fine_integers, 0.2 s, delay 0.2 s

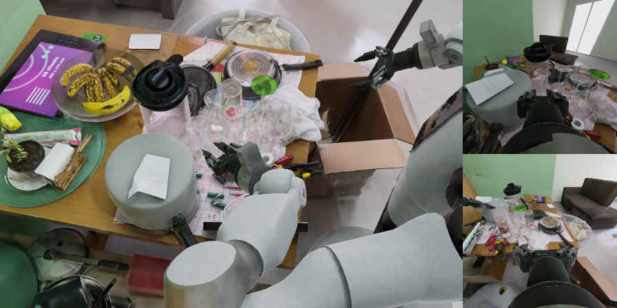R 298 -339 177, 77 21 -60, 26 -97 0, 102. L 513 79 169, 79 -33 -51, -38 -92 0, 35. Camera 178 520 1040, 27 -44 -85, -86 -52 0
29789,-33894,17651,-26806,-3541,-13430,10180,51274,7918,16945,25237,-5021,14322,3475

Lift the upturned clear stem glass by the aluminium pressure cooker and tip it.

29789,-33894,17651,-26806,-3541,-13430,10180,51660,7450,16728,25092,-5106,14431,3436
